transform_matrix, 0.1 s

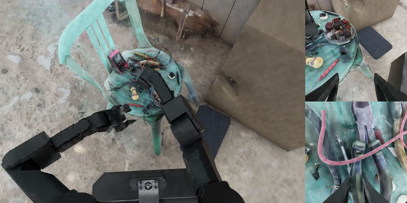R 616 -16 28, 26 1 -97, 78 -59 20, 19. L 402 64 130, 31 -73 -61, -92 -38 -1, 52. Camera 63 -8 1180, 36 -2 -93, -5 -100 1
right matrix: 0.572 0.780 0.255 0.616 0.805 -0.593 0.007 -0.016 0.157 0.201 -0.967 0.028; gripper: 0.019
left matrix: 0.229 -0.924 0.306 0.402 -0.564 -0.383 -0.732 0.064 0.793 -0.005 -0.609 0.130; gripper: 0.052

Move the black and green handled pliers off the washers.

right matrix: 0.660 0.703 0.267 0.605 0.728 -0.686 0.008 0.008 0.189 0.189 -0.964 0.033; gripper: 0.000
left matrix: 0.230 -0.924 0.306 0.402 -0.564 -0.383 -0.732 0.064 0.793 -0.004 -0.609 0.130
